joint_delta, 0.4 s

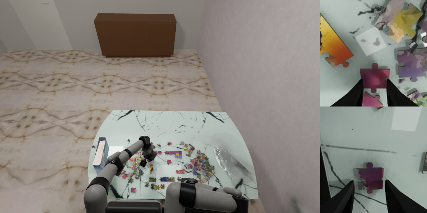R joints -34 86 -81 -128 -17 32 -36, 224 -285 16, 1 -1 -100, 100 8 1, 37. L joints -44 -3 -51 -51 -102 -72 -36, 450 -23 12, 0 1 -100, 47 88 1, 28. Camera -105 -69 1245, 67 -2 -74, 0 -100 3

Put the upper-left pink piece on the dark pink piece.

R500500500500500500500501 L500500500500504500495495
